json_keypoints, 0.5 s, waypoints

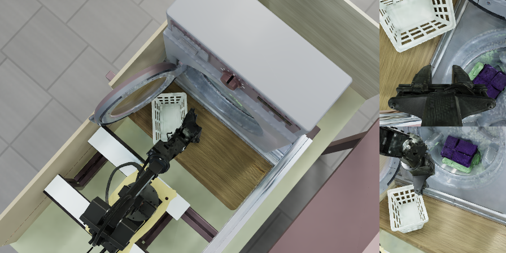R 237 43 178, 46 12 -88, 76 46 46, 31. Camera 113 -65 1412, 9 8 -99, 69 -72 0
{"arm": {"points": [181.5, 28.6, 283.8, 217.3, 31.7, 166.6, 255.9, 55.1, 190.0]}}

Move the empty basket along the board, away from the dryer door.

{"arm": {"points": [138.6, 25.5, 221.1, 149.6, 29.6, 98.9, 183.5, 64.8, 113.9]}}
